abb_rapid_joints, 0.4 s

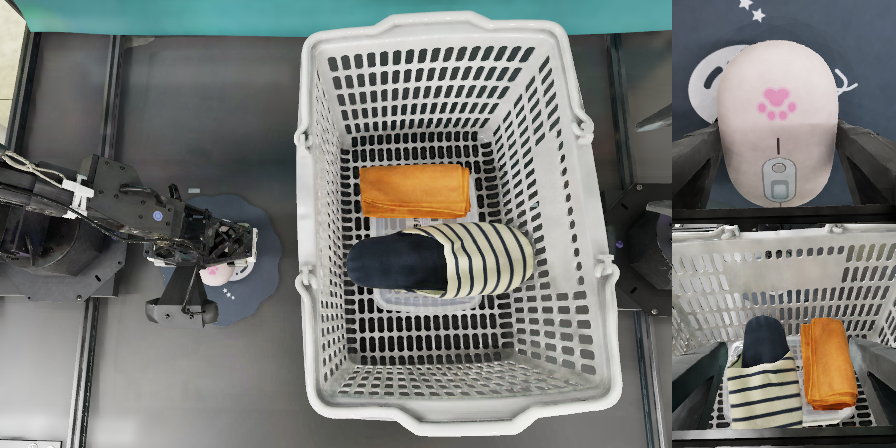R joints -7 -64 38 9 47 -8, 0 -251 391, 0 93 -36, 100 0 0, 63. L joints -5 -4 50 -1 43 86, -22 224 36, -1 1 -100, -1 100 1, 58. Camera -157 0 799, 24 5 -97, 3 -100 -4
T_ROB_R: MoveAbsJ [-7.2,-64.0,38.5,9.0,47.5,-8.4], vmax, fine, tool0;
T_ROB_R: g_MoveTo 63.2;
T_ROB_L: MoveAbsJ [-4.9,-3.6,50.4,-0.9,43.4,85.5], vmax, fine, tool0;
T_ROB_L: g_MoveTo 57.6;

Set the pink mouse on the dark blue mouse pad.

T_ROB_L: MoveAbsJ [-5.2,-1.1,51.5,-1.0,39.5,85.4], vmax, fine, tool0;
T_ROB_L: g_MoveTo 16.4;
